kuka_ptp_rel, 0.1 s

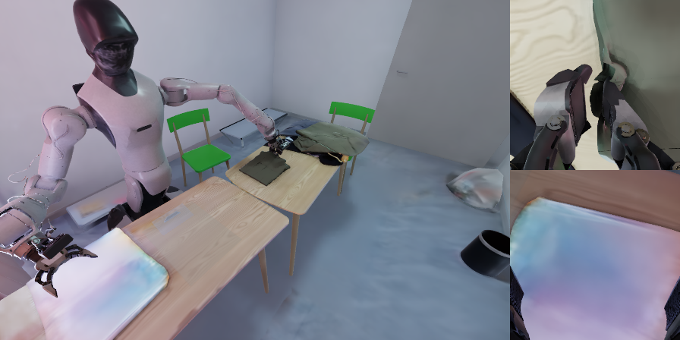R joints -87 -56 120 -98 -40 -39 60, 453 -446 202, 75 31 -58, 37 -93 -2, 121. L joints 4 -28 59 -41 -5 -22 -12, 369 733 58, 28 27 -92, -21 -92 -33, 9. Camera 1085 -354 854, -53 62 -59, 76 65 0

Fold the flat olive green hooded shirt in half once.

L: PTP_REL {A1 0.13, A2 -0.09, A3 -0.06, A4 0.21, A5 -0.05, A6 -0.12, A7 0.01}
L: GRIP(0.0)
